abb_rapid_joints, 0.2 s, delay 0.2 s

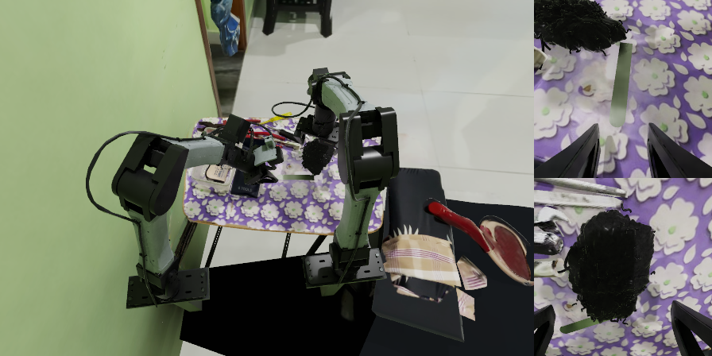R joints 2 107 81 -64 0 30, 342 -221 76, -1 -1 -100, -47 -88 1, 98. L joints -32 111 61 -14 39 48, 289 -77 36, -5 -72 -69, -100 1 6, 43. Camera -184 -27 875, 48 -3 -88, -11 -99 -2
T_ROB_R: MoveAbsJ [1.6,107.3,80.9,-64.3,0.1,29.8], vmax, fine, tool0;
T_ROB_R: g_MoveTo 98.2;
T_ROB_L: MoveAbsJ [-32.4,111.0,61.1,-14.1,39.2,47.8], vmax, fine, tool0;
T_ROB_L: g_MoveTo 42.6;

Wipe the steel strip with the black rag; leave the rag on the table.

T_ROB_R: MoveAbsJ [1.6,107.6,80.9,-64.2,0.0,29.8], vmax, fine, tool0;
T_ROB_L: MoveAbsJ [-32.7,114.6,64.5,-13.7,43.2,53.4], vmax, fine, tool0;
T_ROB_L: g_MoveTo 42.5;
